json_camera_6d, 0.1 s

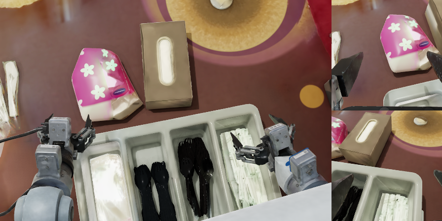R 197 31 1017, -34 -53 77, 91 -40 12, 101. L -222 13 1019, -2 -58 82, 100 2 4, 81. Camera 1209, 0 -27 -96
{"right": {"position": [0.197, 0.031, 1.017], "rotation": [-0.244, -0.745, -0.620, 0.908, -0.401, 0.124], "gripper": 0.101}, "left": {"position": [-0.222, 0.013, 1.019], "rotation": [0.036, -0.816, -0.577, 0.999, 0.016, 0.040], "gripper": 0.081}}

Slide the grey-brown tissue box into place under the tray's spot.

{"right": {"position": [0.197, 0.031, 1.017], "rotation": [-0.244, -0.745, -0.620, 0.908, -0.401, 0.124], "gripper": 0.101}, "left": {"position": [-0.206, -0.011, 1.040], "rotation": [0.216, -0.836, -0.504, 0.974, 0.222, 0.050], "gripper": 0.080}}
